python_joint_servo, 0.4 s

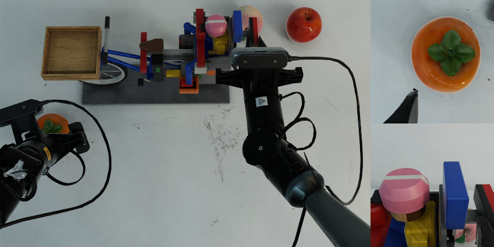R joints 30 105 -68 61 -32 -52, 505 -121 222, 96 4 -26, 4 -100 0, 13. L joints -13 87 -52 18 33 -49, 350 247 112, 46 5 -89, 32 -94 11, 96. Camera 96 -8 934, 34 1 -94, 2 -100 0
right.servo_j([0.522, 1.827, -1.187, 1.073, -0.552, -0.904])
right.gripper.move(0.013)
left.servo_j([-0.230, 1.515, -0.906, 0.308, 0.582, -0.852])
left.gripper.move(0.096)

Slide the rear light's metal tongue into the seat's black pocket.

right.servo_j([0.525, 1.826, -1.196, 1.082, -0.549, -0.909])
right.gripper.move(0.000)
left.servo_j([-0.215, 1.519, -0.865, 0.443, 0.530, -0.835])
left.gripper.move(0.098)
